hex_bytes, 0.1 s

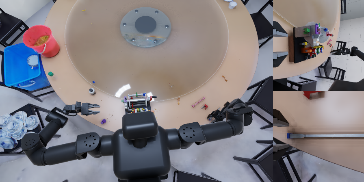R 619 1228 166, -19 96 -19, 70 0 -72, 38. L -307 1040 219, 91 42 8, 9 0 -100, 33. Camera 1258, -2 94 33, 100 2 0

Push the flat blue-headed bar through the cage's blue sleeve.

8027FE81E800800800A3D800800800800800800AD3
